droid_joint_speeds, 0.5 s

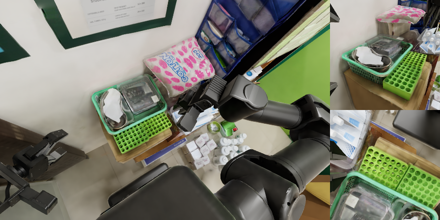R joints 53 -79 -48 -151 9 25 77, 302 -275 185, 24 14 -96, 85 45 27, 21. L joints -66 87 -80 -130 -16 -19 -18, 374 142 217, 39 -77 -51, -22 46 -86, 88. Camera 171 -8 750, 25 -34 -91, -51 -84 18

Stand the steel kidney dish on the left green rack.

[0.29, -1.30, -0.10, 0.39, -0.60, 0.07, -0.92, 0.81, 0.00, 0.00, 0.00, 0.00, 0.00, 0.00, 0.00, 0.17]
